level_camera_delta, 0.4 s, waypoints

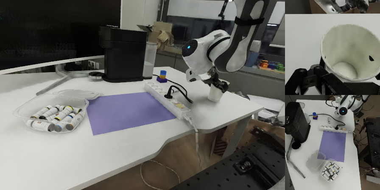R 428 252 708, 71 57 40, 49 0 -87, 75. Camera 321, 5 43 90, 99 -11 0

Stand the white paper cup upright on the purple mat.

R499440499500500500499
